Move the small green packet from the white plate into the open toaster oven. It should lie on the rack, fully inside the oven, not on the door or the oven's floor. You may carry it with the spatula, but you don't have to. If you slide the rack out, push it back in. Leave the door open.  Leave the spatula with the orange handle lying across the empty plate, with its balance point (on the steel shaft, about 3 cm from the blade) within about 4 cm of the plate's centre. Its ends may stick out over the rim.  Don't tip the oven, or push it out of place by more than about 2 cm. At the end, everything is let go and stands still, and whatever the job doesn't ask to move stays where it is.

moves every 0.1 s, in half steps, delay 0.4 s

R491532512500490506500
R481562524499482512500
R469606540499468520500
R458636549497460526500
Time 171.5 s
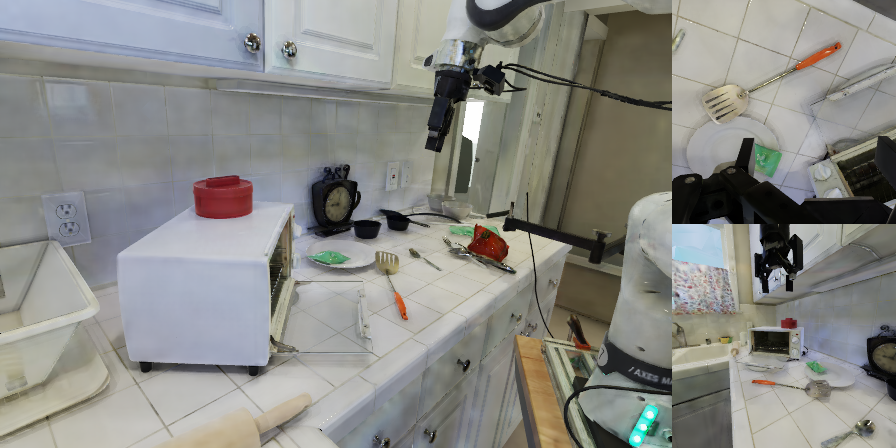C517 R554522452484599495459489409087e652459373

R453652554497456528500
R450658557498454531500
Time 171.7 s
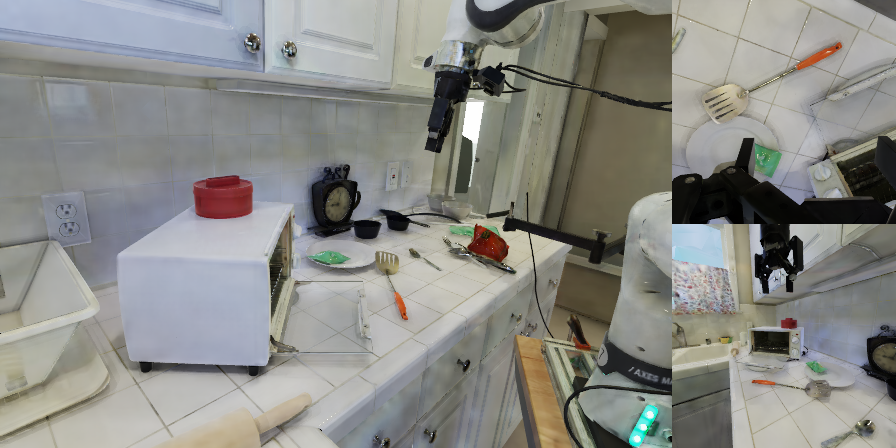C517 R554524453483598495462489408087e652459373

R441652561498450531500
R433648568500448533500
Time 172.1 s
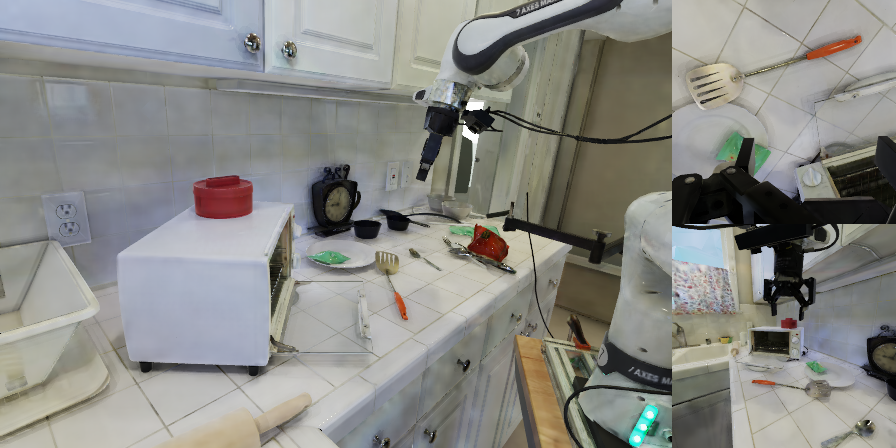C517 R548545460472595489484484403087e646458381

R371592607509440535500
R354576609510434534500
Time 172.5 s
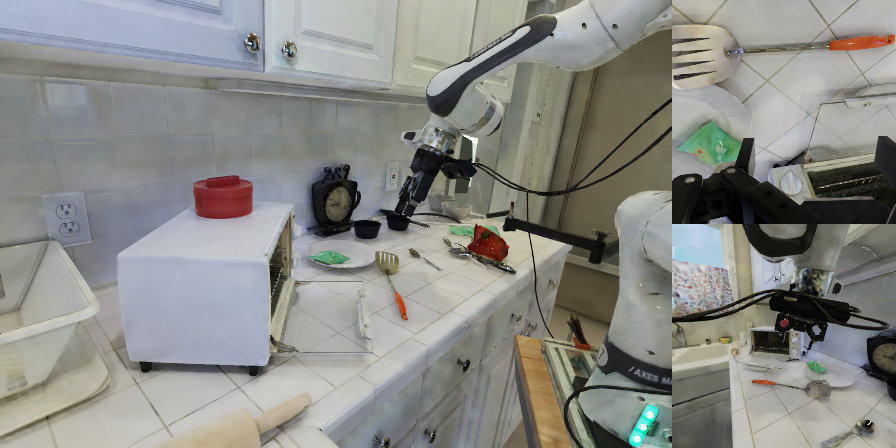C517 R539566467457587476513480403087e626458391

R350568585503440530500
R364582562500450525500
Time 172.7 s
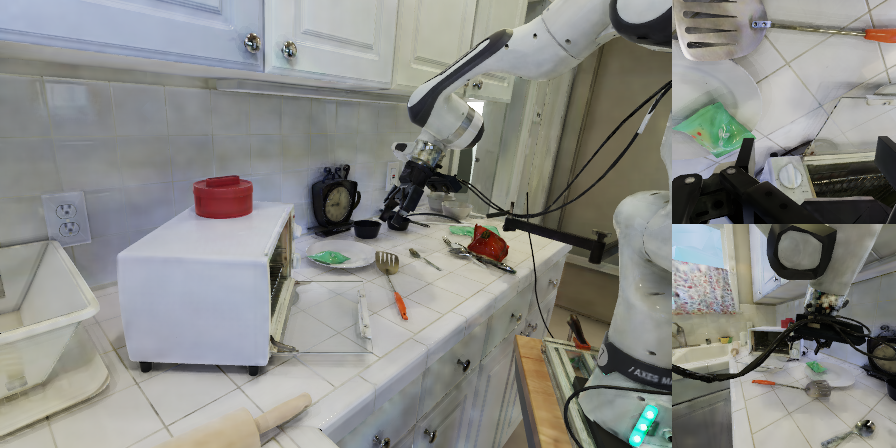C517 R530571473452583472529484405087e609462396

R401584532499466518500
R427574512499478512500
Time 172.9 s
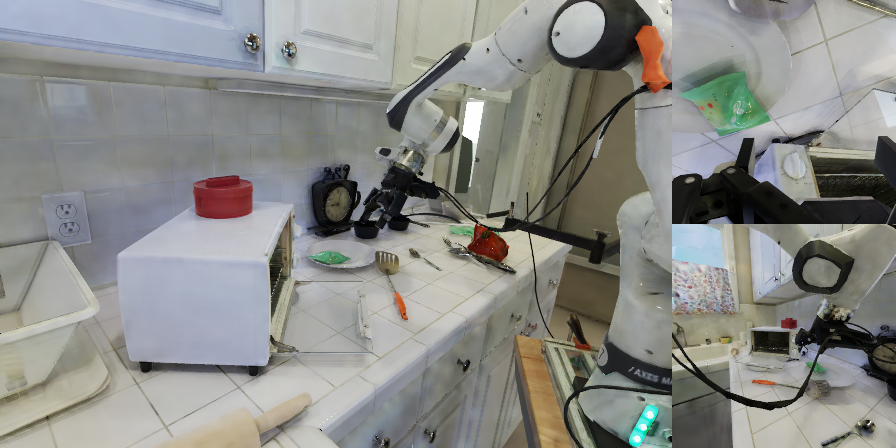C517 R519574479451580465545489411087e595470403

R455540505498488508500
R474508506498494508500
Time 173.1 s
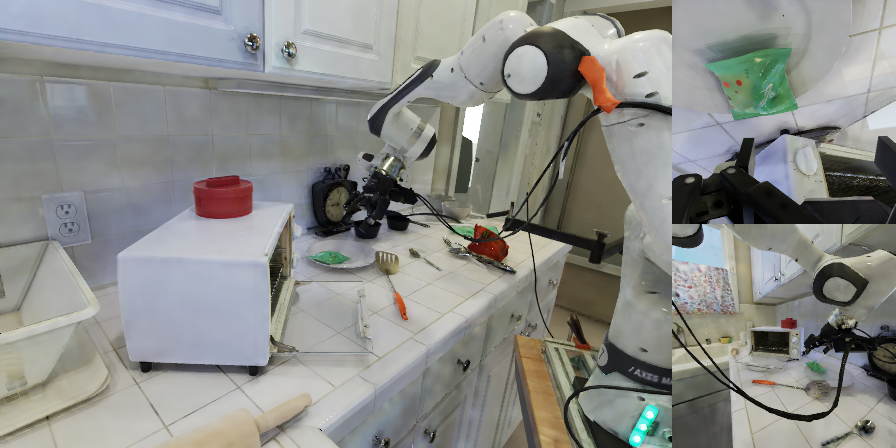C517 R509580484451577459556493418087e586480410

R483486510498496508500
R489478510498498508500
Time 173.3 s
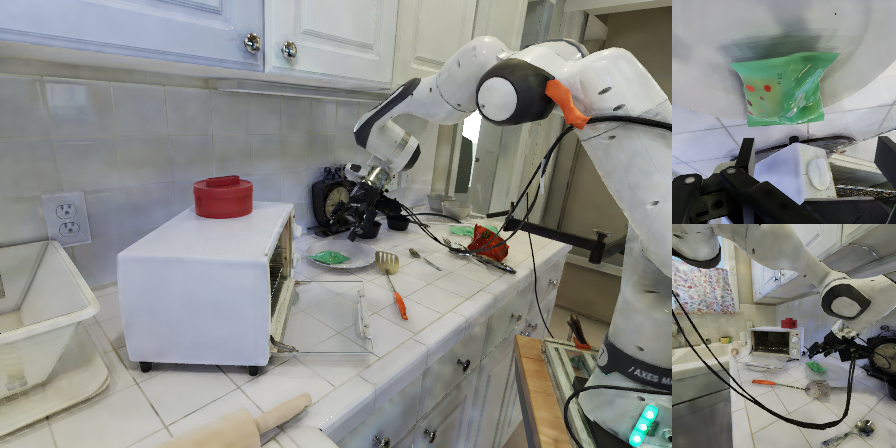C517 R503589485452576456562494421087e580487414

R492478508498498508500
R493484504498498508500
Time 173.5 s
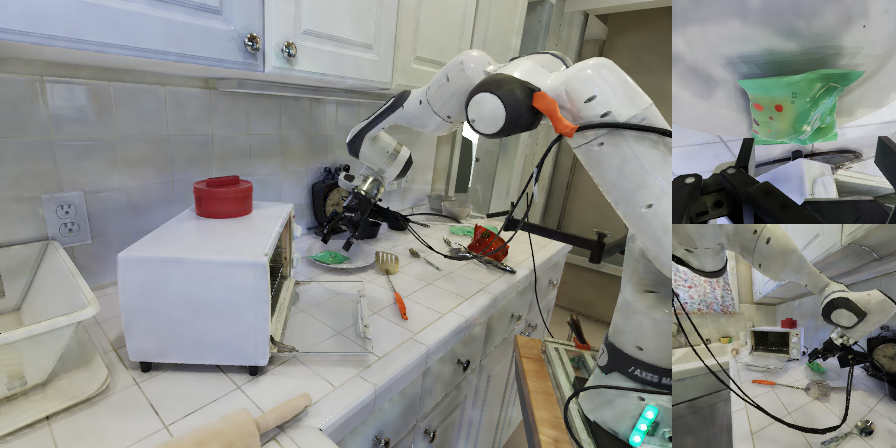C517 R501592484453576455563493423087e578490416

R493488502498498508500
R496494501
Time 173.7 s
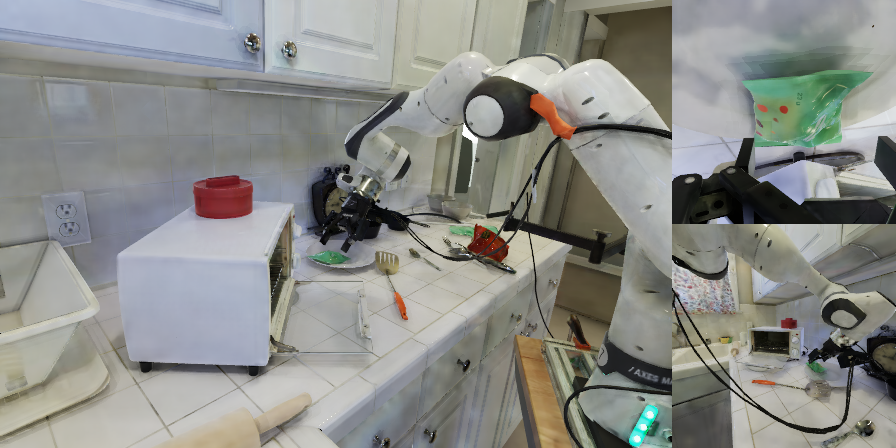C517 R501592485453576456563494423087e578490416

hold
hold
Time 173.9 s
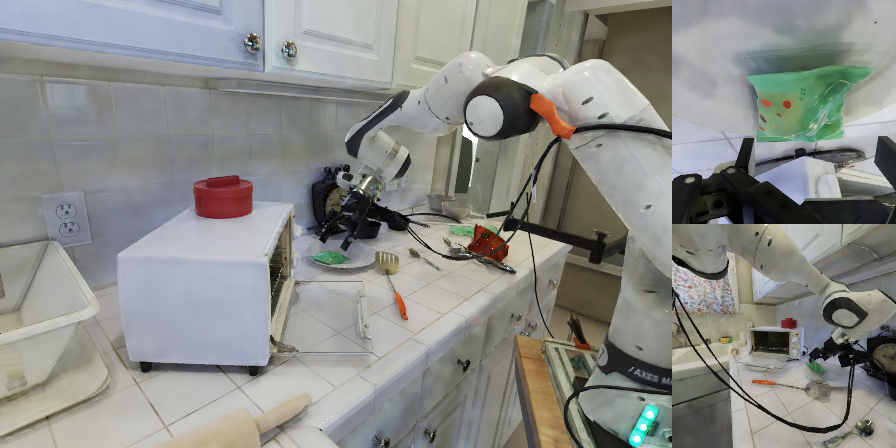C517 R500590485452576455563494423087e578490416

hold
hold
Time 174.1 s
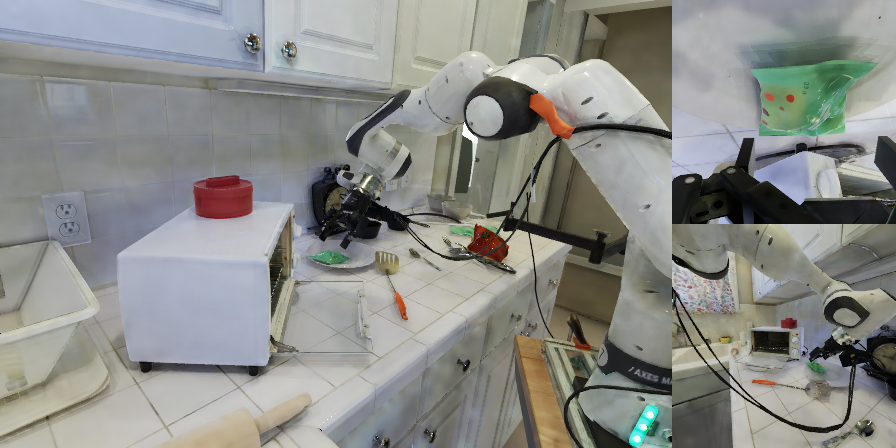C517 R500590485451574455564495423087e579490417

hold
hold
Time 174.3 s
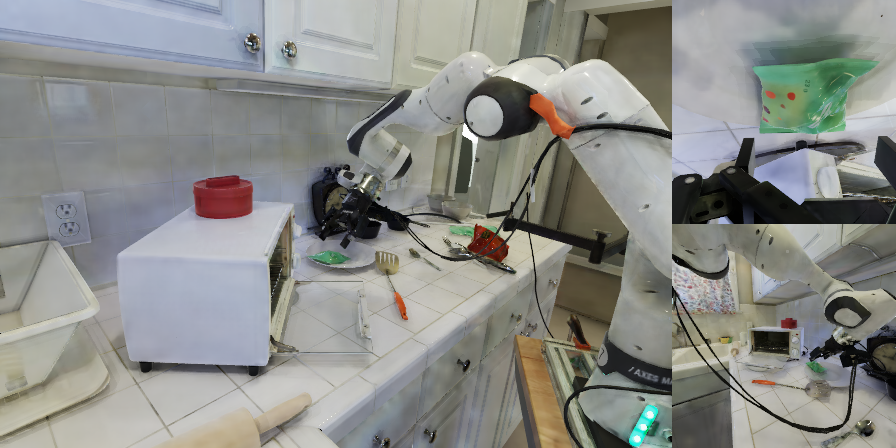C517 R500589485451574454564496423087e579490417

hold
R494514499500502498500
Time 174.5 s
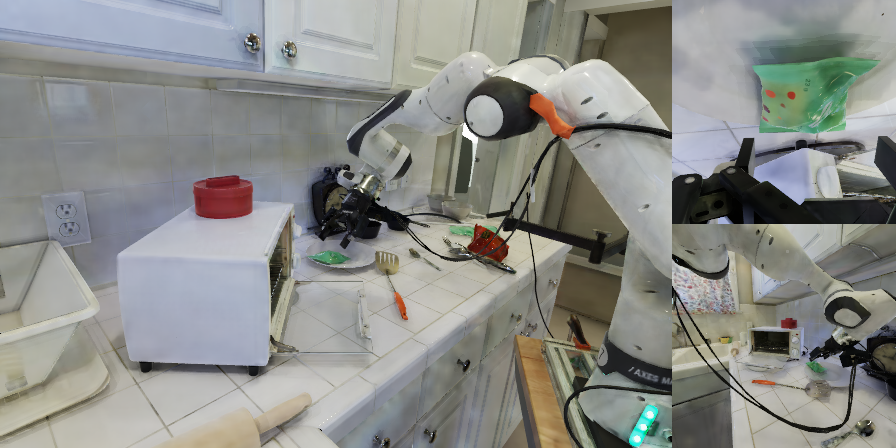C517 R500589485451574454564496423087e579490417

R487528495500504498500
R483540494
R483546494
R487538501502506499500
R491534504504506499500
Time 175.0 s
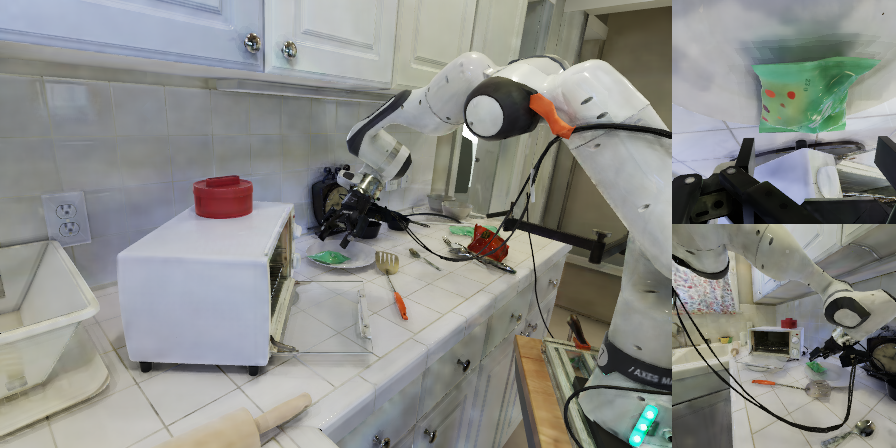C517 R499590485450574454564495423087e579491417

R494528507504504499500
R496526507506504500500
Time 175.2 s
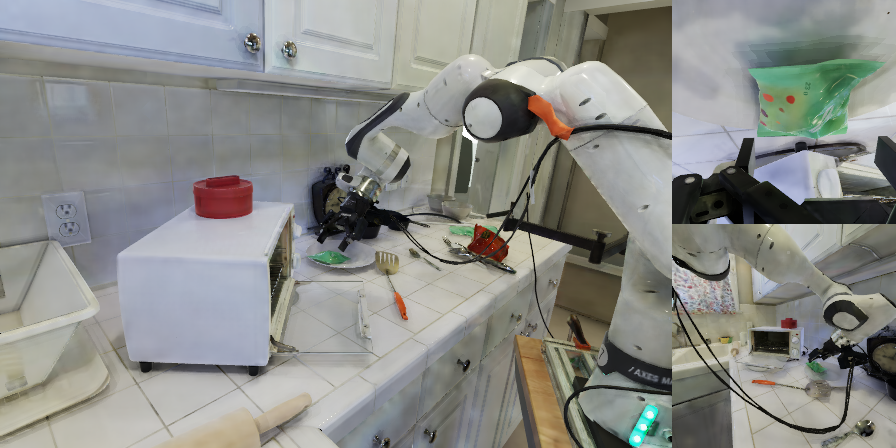C517 R498593483450573453564494423087e578492418

R496520507506502500500
R496520507504502499500
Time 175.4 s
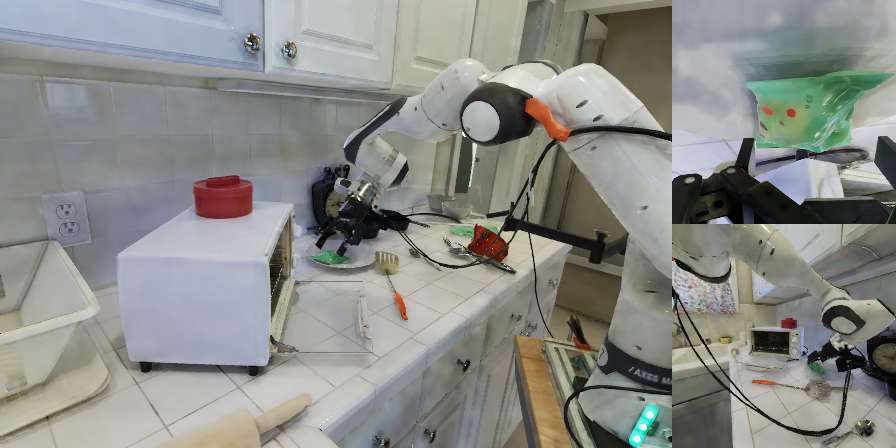C517 R498595483450573453563494423087e577493418

R497522505
R496524507504504499500
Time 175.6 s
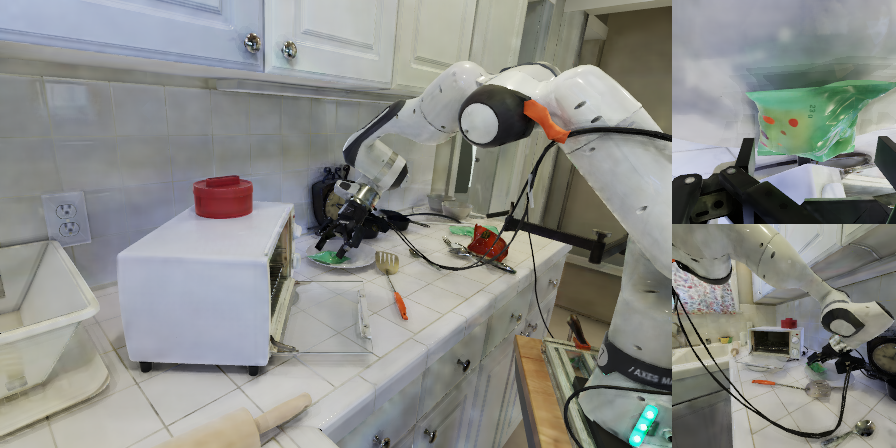C517 R497597483450573453563494423087e577494418

R496522507504504499500
R498516510504504499500
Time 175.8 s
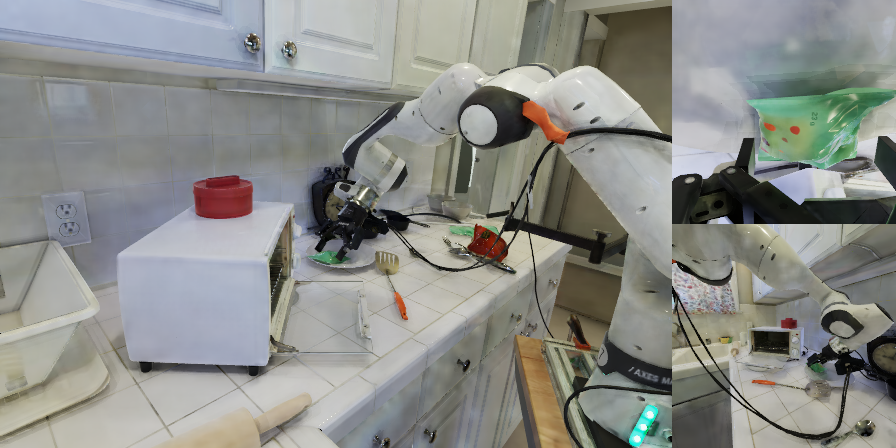C517 R497598483450573453563494423087e576494418

R498510510506502500500
R498508510506502500500
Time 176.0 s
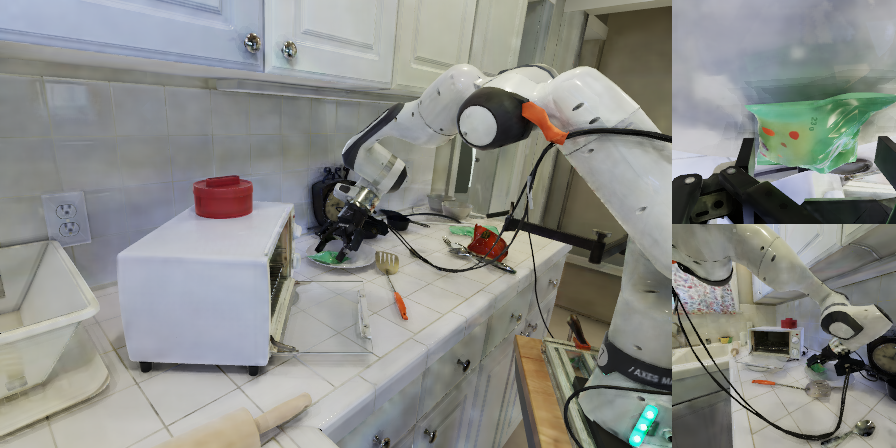C517 R497599482450573453563494423087e576494418

R498508508504502499500
R498508508
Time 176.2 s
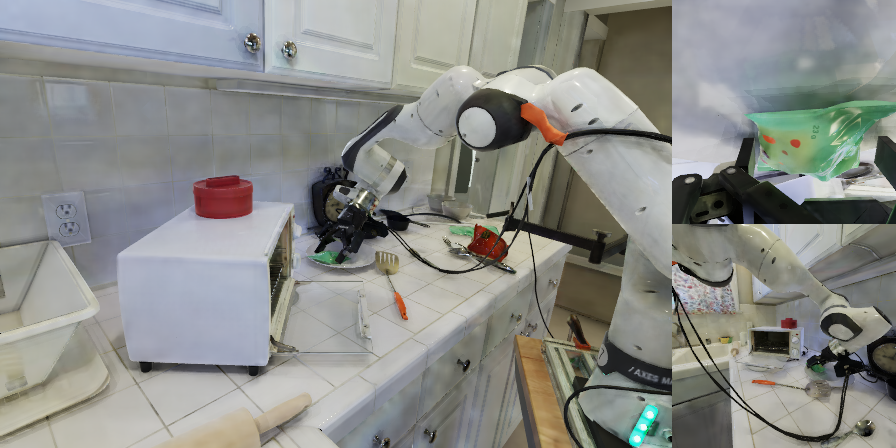C517 R497600482450573453563493423087e576495418

R500508506
R500508506
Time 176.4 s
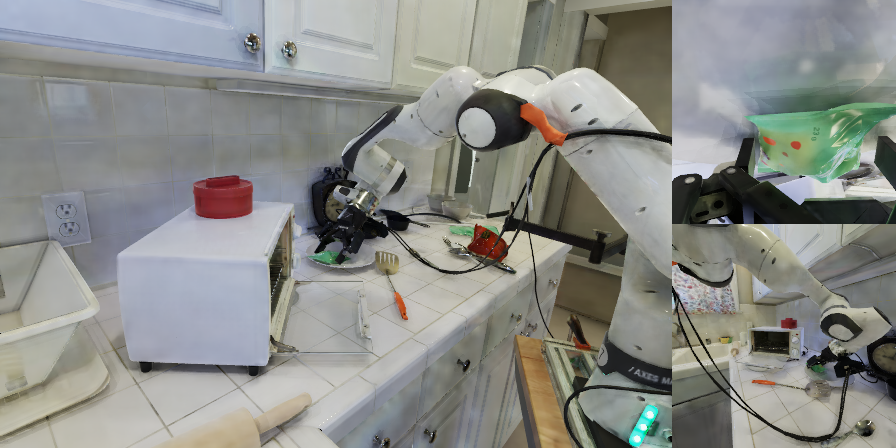C517 R497600483450573453563494423087e576495418

R501508502
R502506500
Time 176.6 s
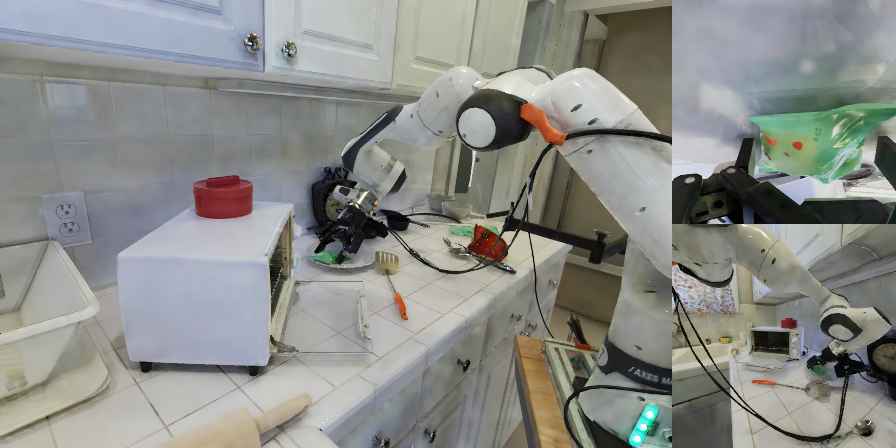C517 R497600483450573454563494423087e576495418

R502506500
R502506500
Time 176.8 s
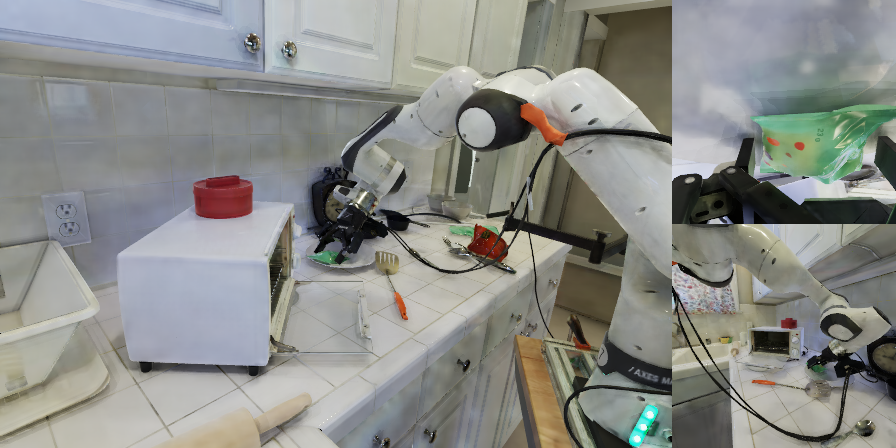C517 R497600483450574455563495422087e576495418

R502506500500502498460
R504506499500502498460
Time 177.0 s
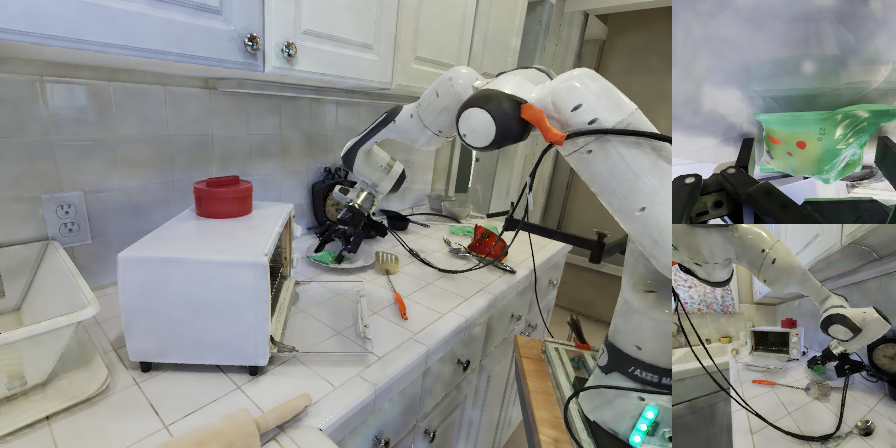C517 R497600484450574455563495422087e576495418

R505506497500500498460
R507510489499500498460
R507510489499500498460
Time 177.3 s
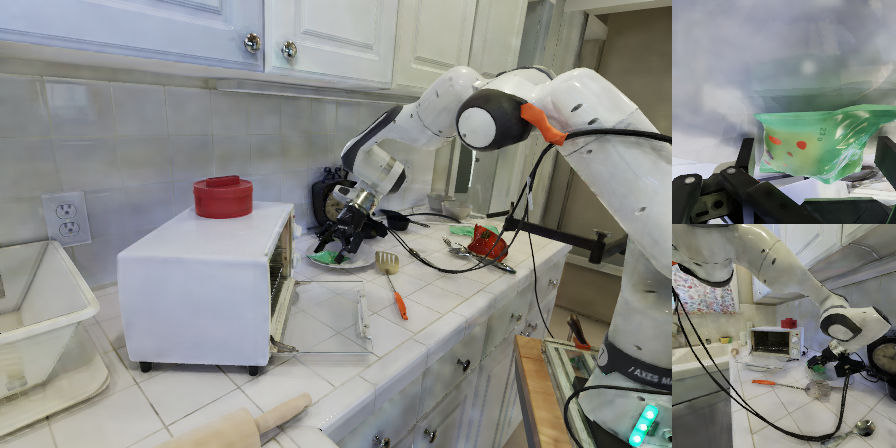C517 R496600484449574455563496422084e576495418

R507510489499500498460
R507510489
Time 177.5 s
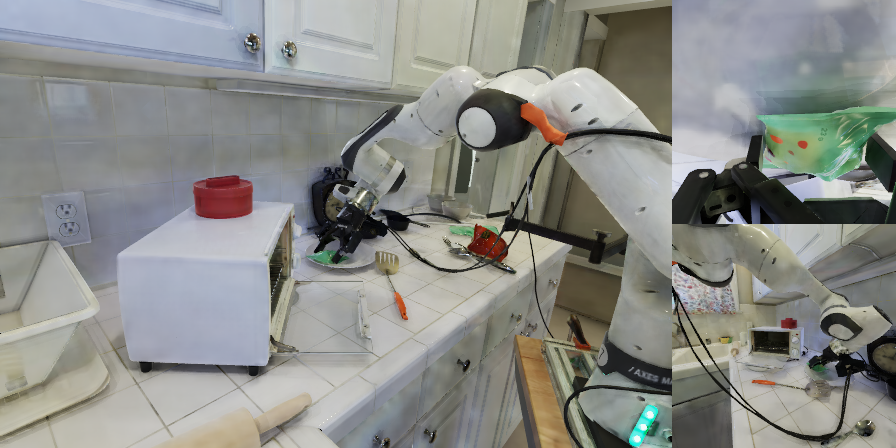C517 R496600485449574456562496422077e576495418

R507510489
R507510489
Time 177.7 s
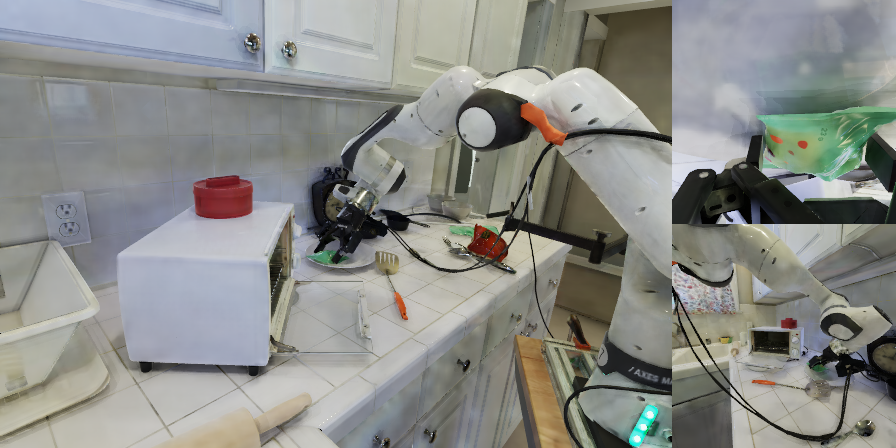C517 R496600485449574456562496422077e576495418

R507510489
R507510489
R507510489
R507484489
R506460491
R510422484498502500490
R515384475498504500490
R531374434494514507490
R549376391493524513490
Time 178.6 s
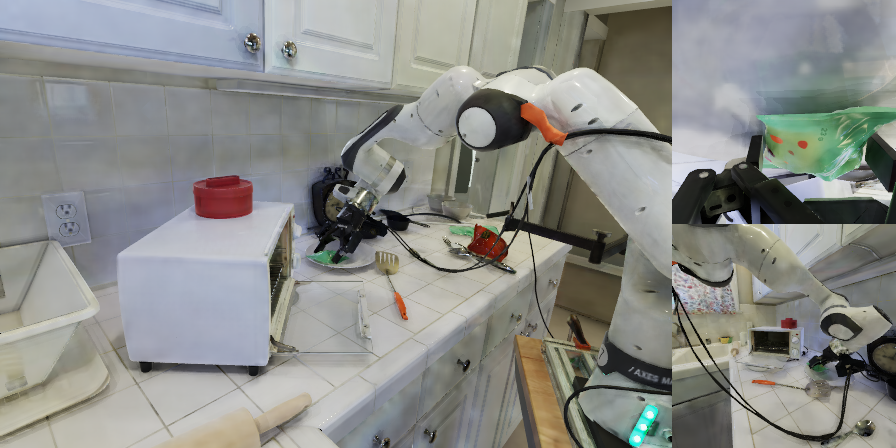C517 R496599485449574456562497422077e576495418

R565406343489536518490
R570432307485542525490
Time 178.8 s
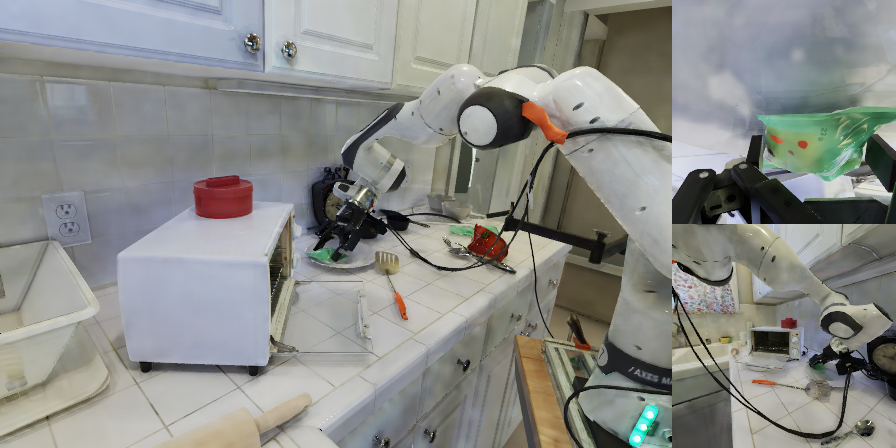C517 R495595486448574457562498421077e578492417

R555450285484546529490
R541458275485546533490
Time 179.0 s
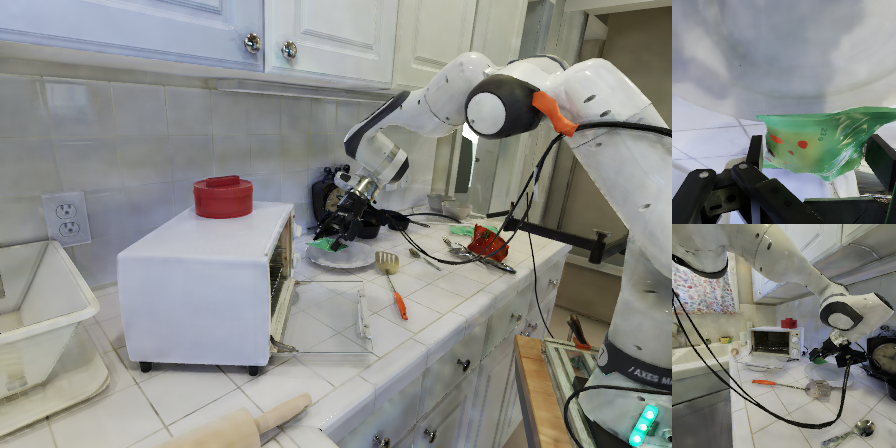C517 R496587483445573459559499419077e581485414

R507460281488544532490
R479458292490542531490
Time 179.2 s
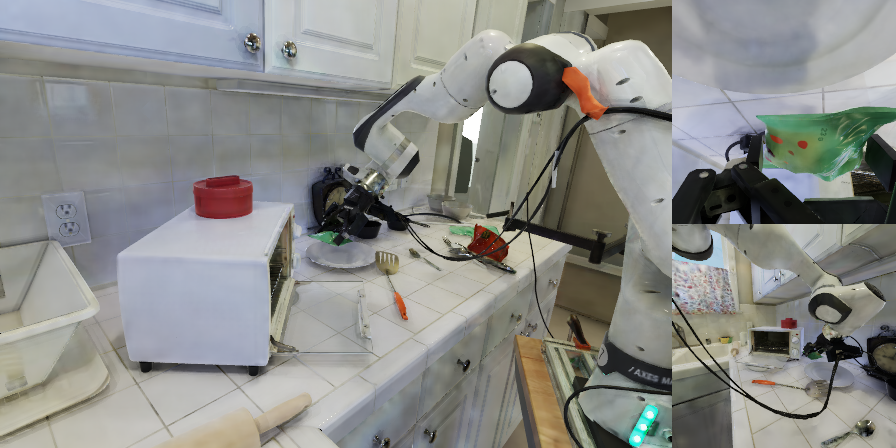C517 R498582475437569465549501413077e588476406

R456458311491538529490
R440460330491536527490
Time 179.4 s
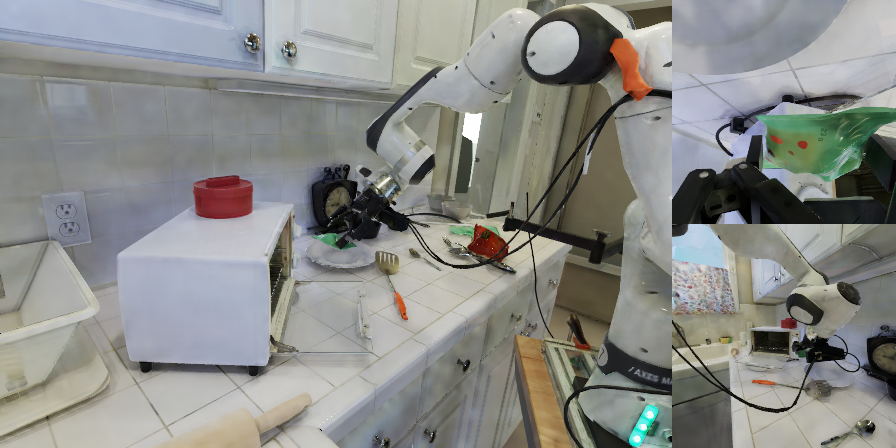C517 R499580461427563472537502407077e596468399

R447466369494528523490
R457470402496522517490
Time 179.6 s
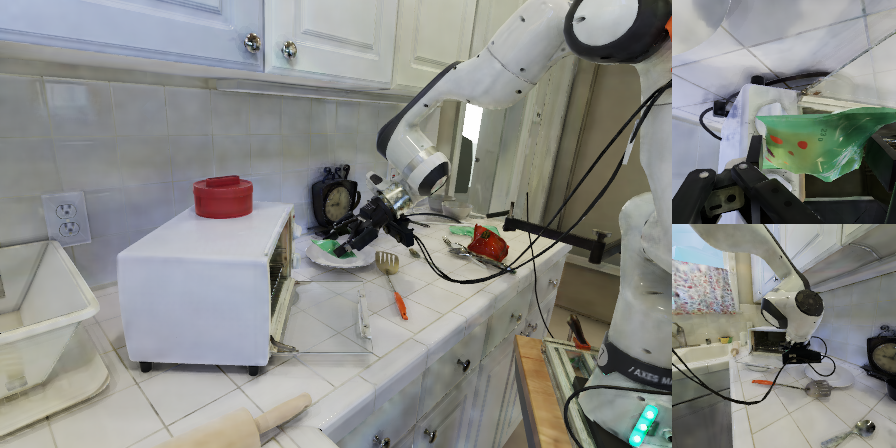C517 R497579446419556480526502403077e603463393

R478474449499514512490
R492474482499508510490
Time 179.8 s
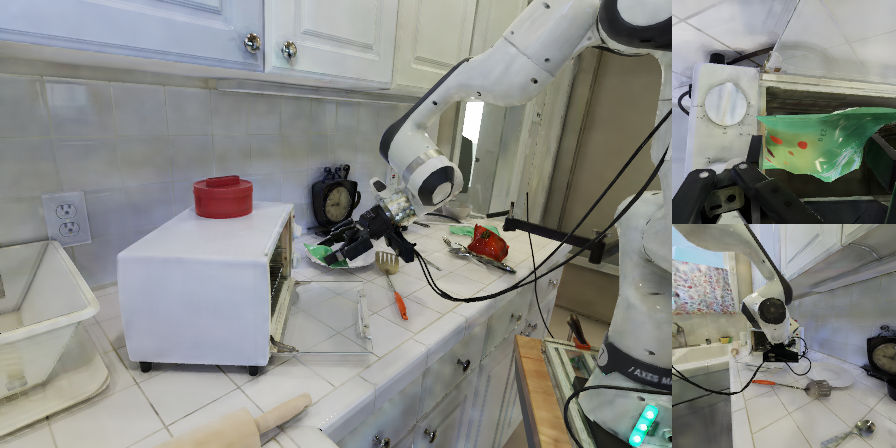C517 R491577432414550487515501401077e606461388

R502474500500504508490
R505474503500502506490
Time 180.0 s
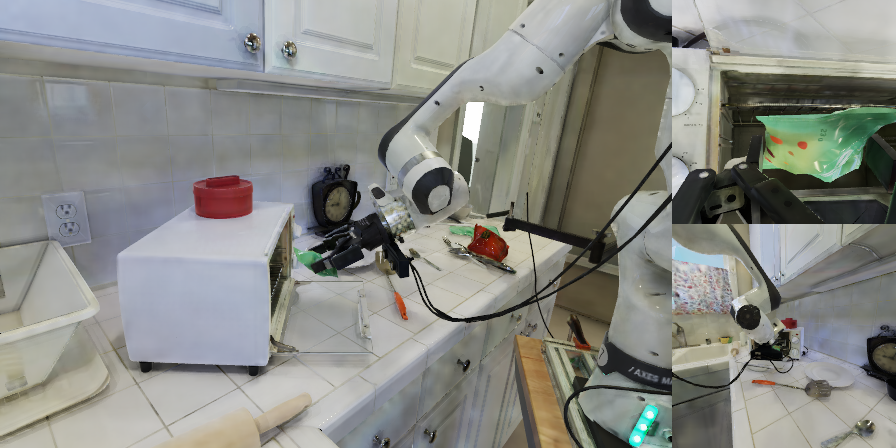C517 R487577422412546492509500400077e606461386

R505476503500502506490
R505476503500502506490
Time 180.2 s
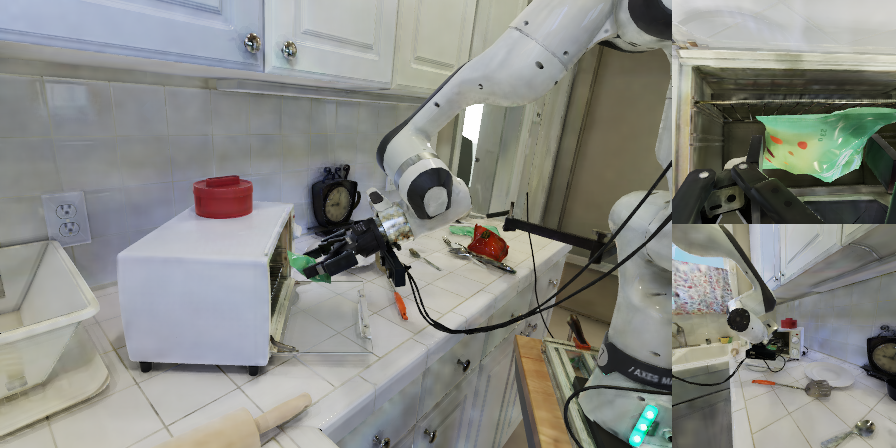C517 R485577420411545494507500400077e606461385

R506478501
R505482497
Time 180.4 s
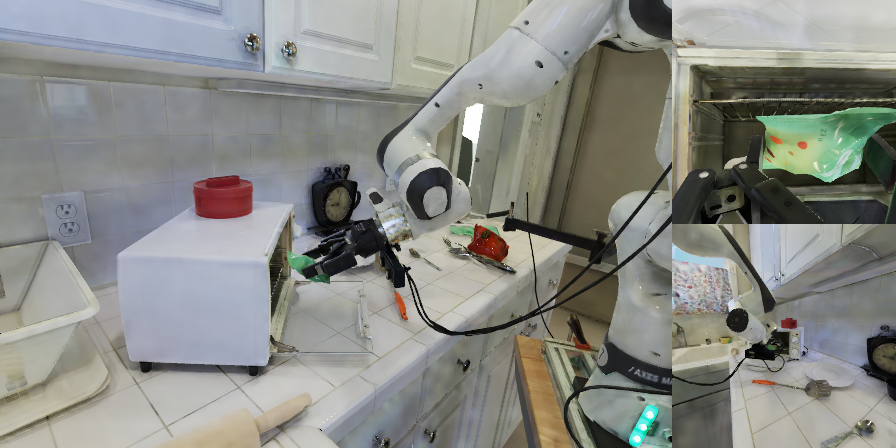C517 R485577420411545494506499400077e606461385

R502488492
R500494492
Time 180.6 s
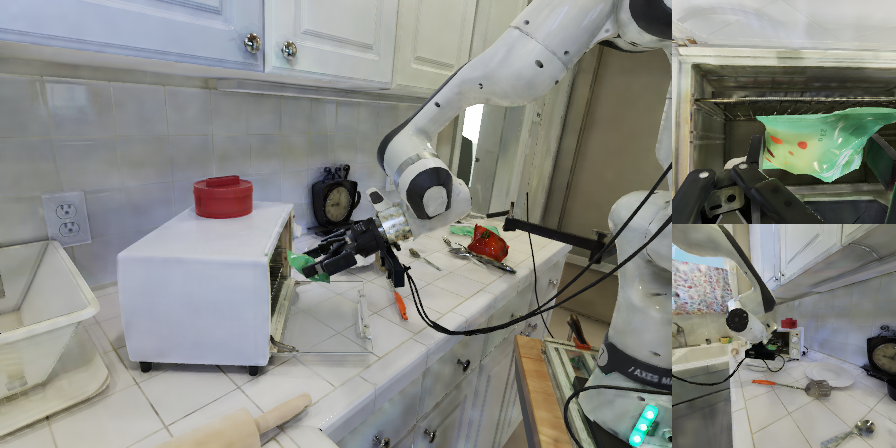C517 R485576421410544495505500400077e606460385

R498500493
R497504497
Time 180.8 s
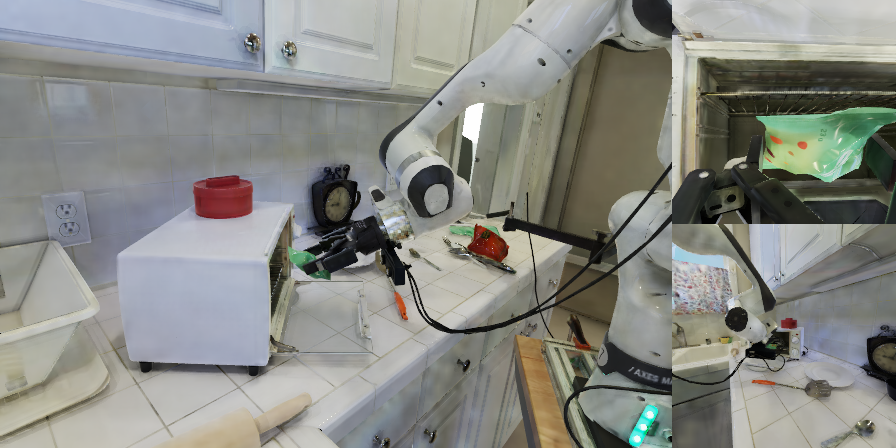C517 R486574421410543496505500400077e608460385

R496504501
R496504501
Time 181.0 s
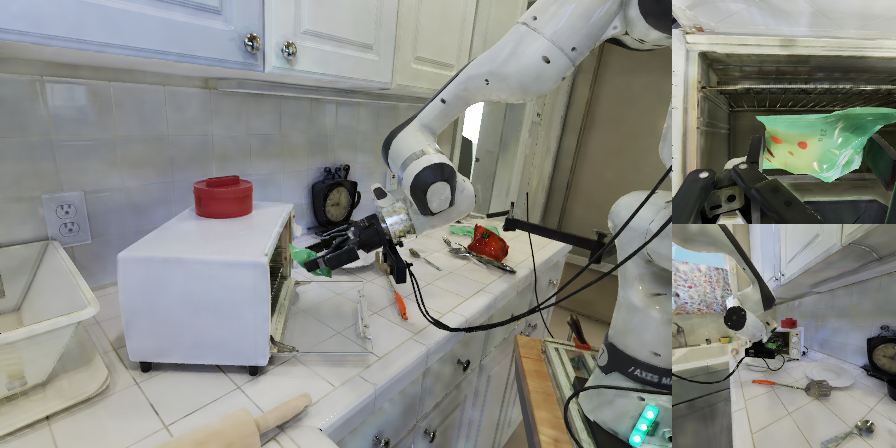C517 R486573420410543496505500400077e609460384

R497504503
R498504501
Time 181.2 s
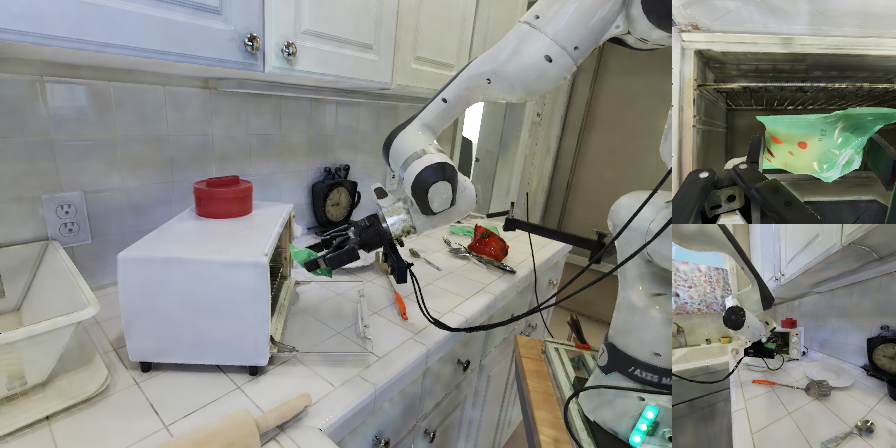C517 R486573420410543495505500400077e609460384

R498504501
R498504501
R498506501
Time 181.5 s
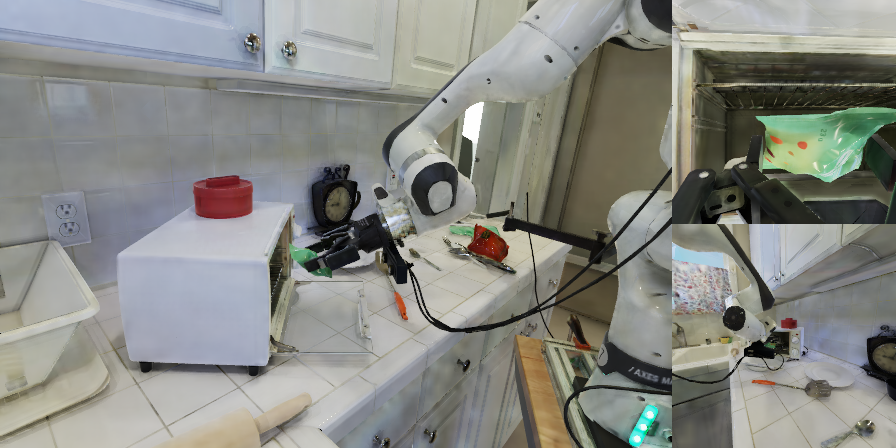C517 R486573420409542495505500400077e609460384

R498506501
R498504501
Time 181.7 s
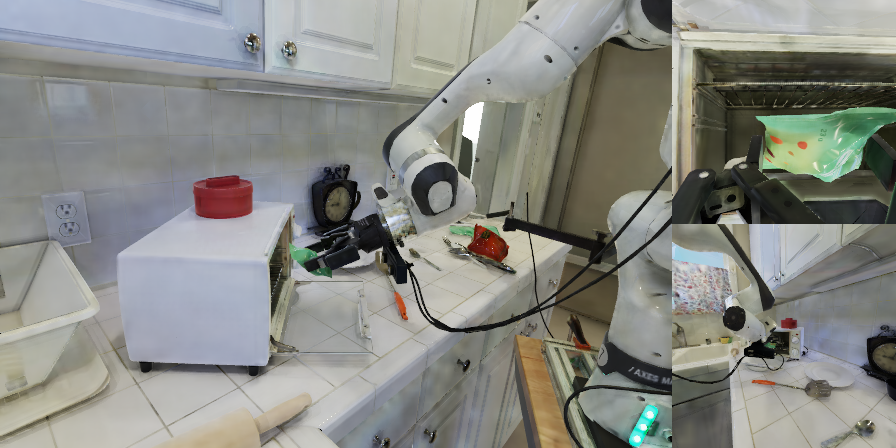C517 R486573420409542495505500400077e609460384

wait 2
R497498503
R497498503
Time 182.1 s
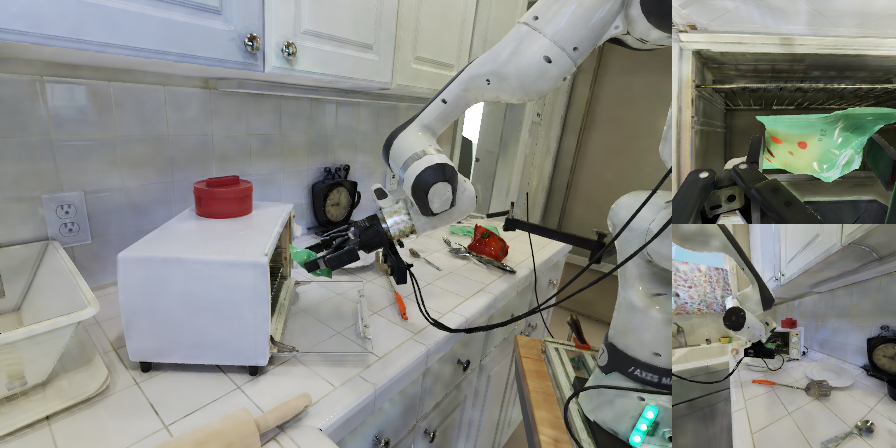C517 R486573420410542495505500400077e609460384

R470504503
R442508502
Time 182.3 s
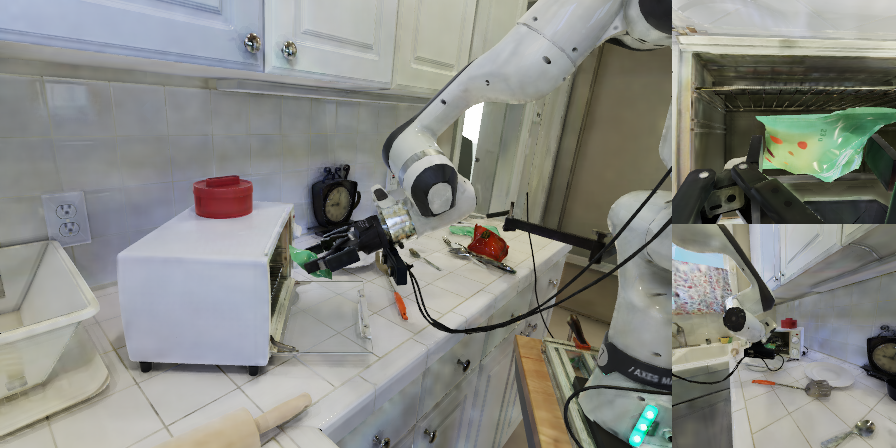C517 R486574420410542495505500400077e608460384

R418516500
R400526495
R409530493
R409534493
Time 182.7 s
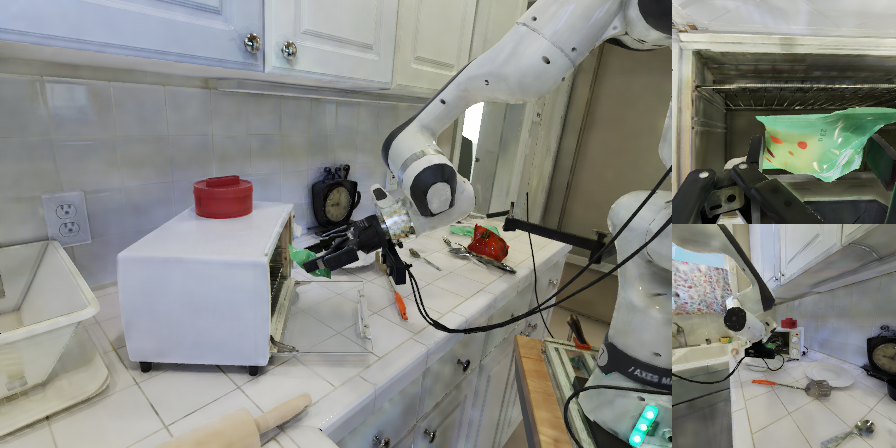C517 R484573421409542495505500400077e607460385

R414532497
R428526498497502495490
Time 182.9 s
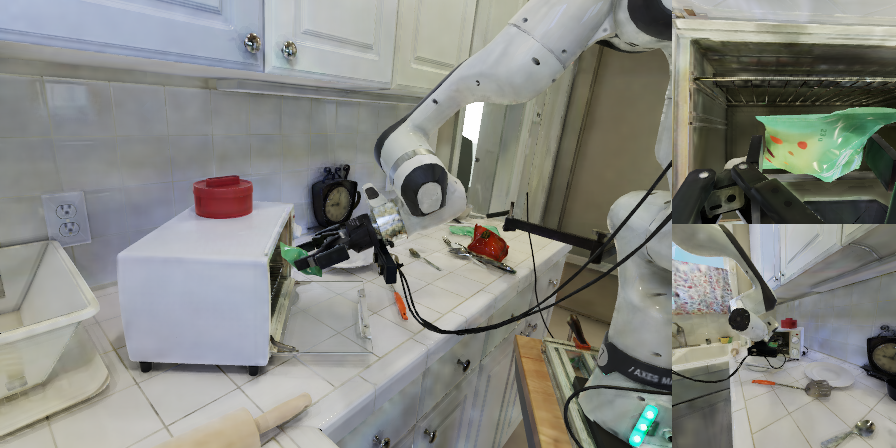C517 R478573421409541495505501400077e602462385

R436522498497502495490
R445520498497504495490
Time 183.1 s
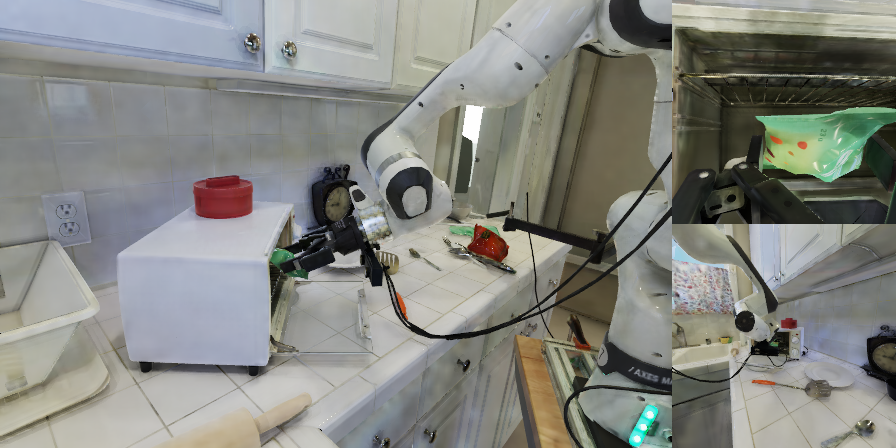C517 R471575420409541495506502400077e597464384

R453518498495504495490
R460516496495504495490
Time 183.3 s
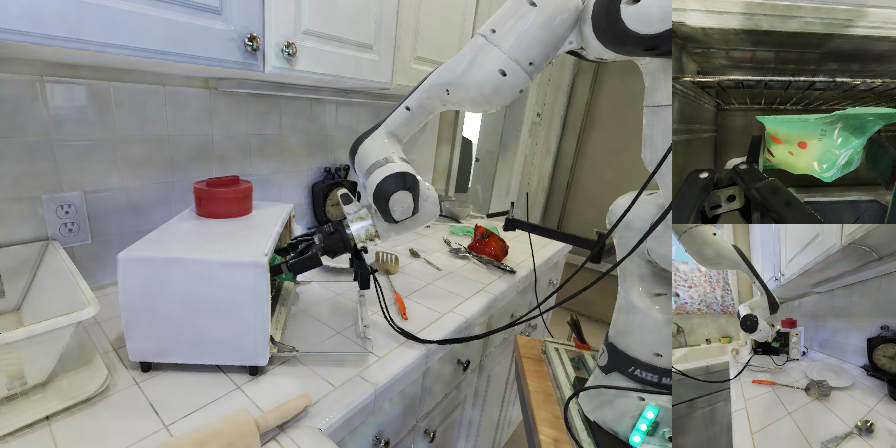C517 R466577420409540495507502400077e592466384

R472514497496504493490e473516485
R478512498496504493490e477514484
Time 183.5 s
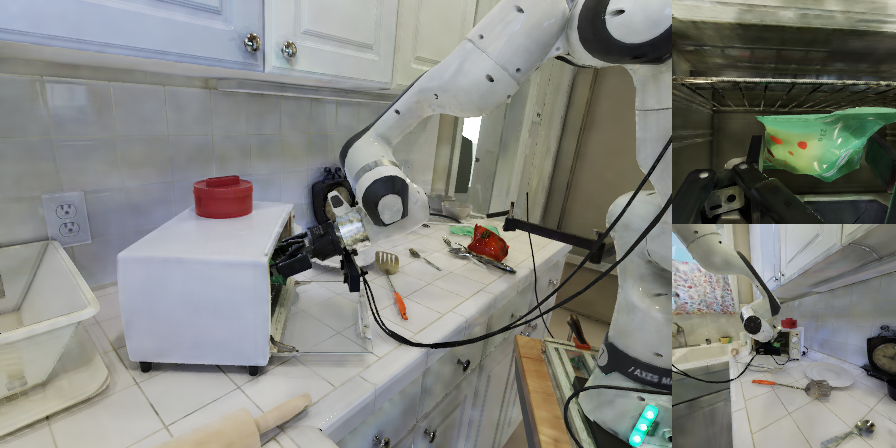C517 R462578420409540494507502400077e589468384

R480512497498504493490
R480510499498504493490
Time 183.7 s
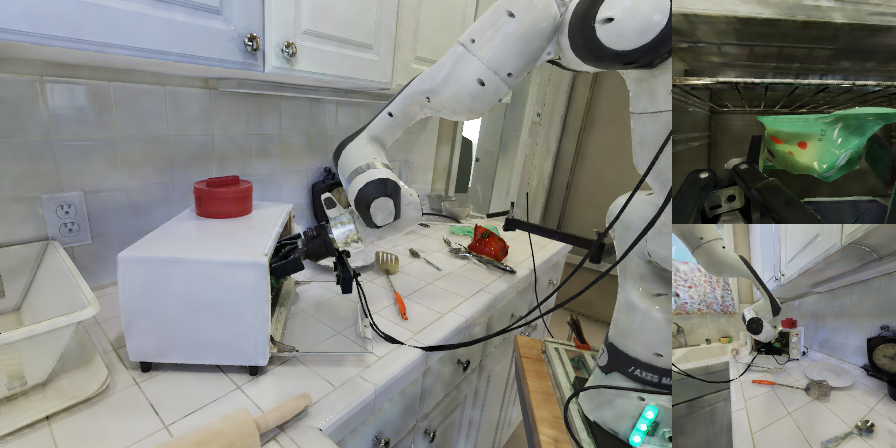C517 R459579420408540494507502400077e586470384

R479510501498504493490
R481512503496504493490
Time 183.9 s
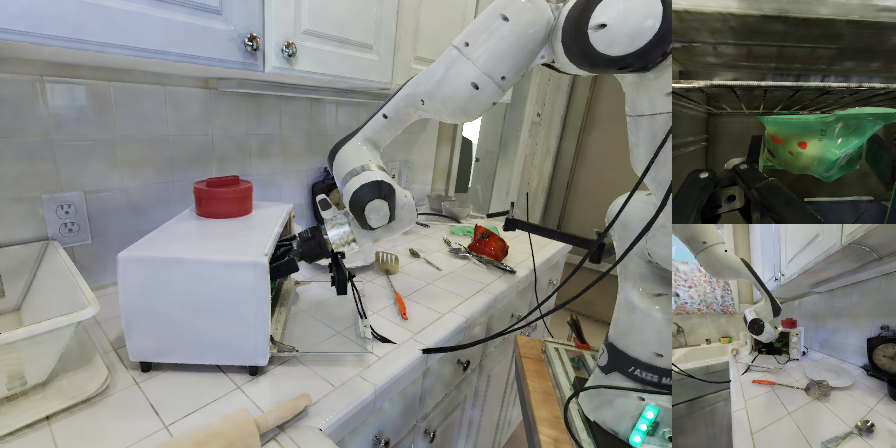C517 R457579420409540494507501400077e584471384

R485510502496506493490
R489510501498504493490
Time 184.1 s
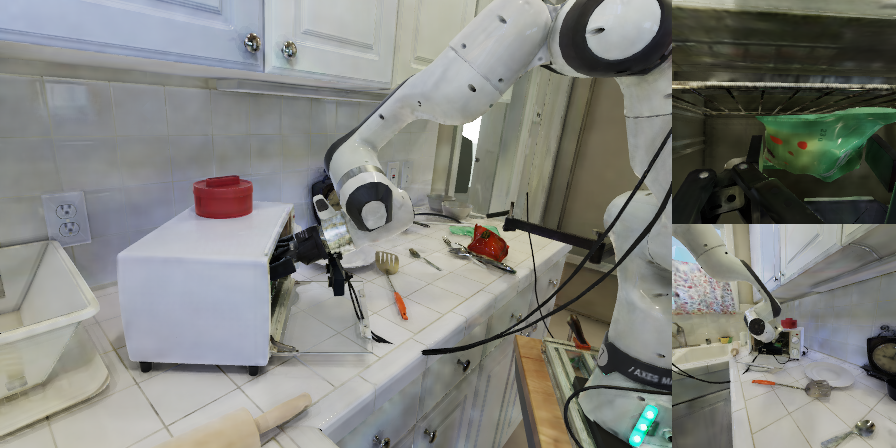C517 R455580419409540494508502400077e583472383

R496508501498504493490
R498506500498504493490
